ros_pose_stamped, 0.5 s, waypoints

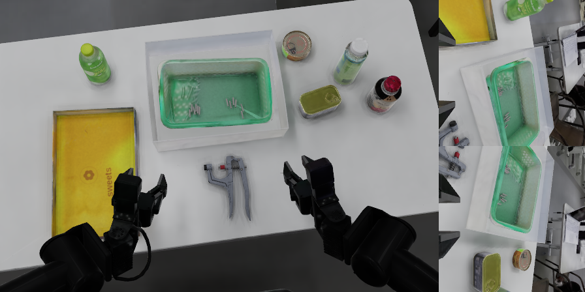R 429 -170 151, 79 22 -58, 27 -96 0, 34. L 428 166 151, 79 -22 -57, -26 -96 0, 63. Camera 144 24 1368, 27 -2 -96, -7 -100 0
right_pose: {position: {x: 0.4288, y: -0.1701, z: 0.1511}, orientation: {x: -0.880, y: -0.120, z: -0.455, w: 0.063}}
right_gripper: {position: 0.0341}
left_pose: {position: {x: 0.4278, y: 0.1665, z: 0.1513}, orientation: {x: 0.878, y: -0.118, z: 0.460, w: 0.062}}
left_gripper: {position: 0.0627}

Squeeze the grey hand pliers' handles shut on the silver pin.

right_pose: {position: {x: 0.4273, y: -0.1726, z: 0.1508}, orientation: {x: -0.881, y: -0.119, z: -0.454, w: 0.062}}
right_gripper: {position: 0.0350}
left_pose: {position: {x: 0.4278, y: 0.1670, z: 0.1511}, orientation: {x: 0.878, y: -0.118, z: 0.460, w: 0.062}}
